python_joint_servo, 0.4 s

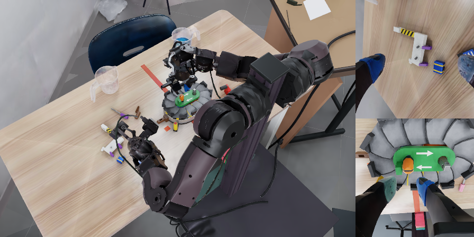R joints 50 -6 -43 54 23 -44 -87, 325 15 122, 0 -1 -100, -6 -100 1, 26. L joints 13 -55 12 98 12 -18 14, 278 276 107, 69 -7 -72, -70 -34 -63, 92. Camera -261 462 1105, 43 -31 -85, -59 -81 0
right.servo_j([0.875, -0.112, -0.759, 0.941, 0.408, -0.775, -1.516])
right.gripper.move(0.026)
left.servo_j([0.224, -0.963, 0.206, 1.706, 0.204, -0.314, 0.250])
left.gripper.move(0.092)

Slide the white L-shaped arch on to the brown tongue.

left.servo_j([0.176, -1.006, 0.281, 1.650, 0.344, -0.294, 0.159])
left.gripper.move(0.093)
